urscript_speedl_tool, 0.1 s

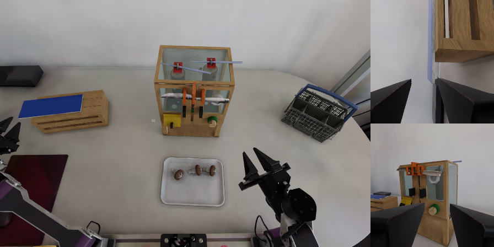R 210 578 246, -38 0 93, 92 4 38, 39. L -720 724 447, 20 2 98, 2 100 -2, 43. Camera 848, 1 85 52, 100 -1 0

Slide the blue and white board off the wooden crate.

speedl(in_tool([0.000, 0.000, 0.000, 0.00, 0.00, 0.00]), a=5) # right
rq_move(138) # right
speedl(in_tool([0.002, 0.025, 0.084, -0.04, 0.02, 0.08]), a=5) # left
rq_move(132) # left
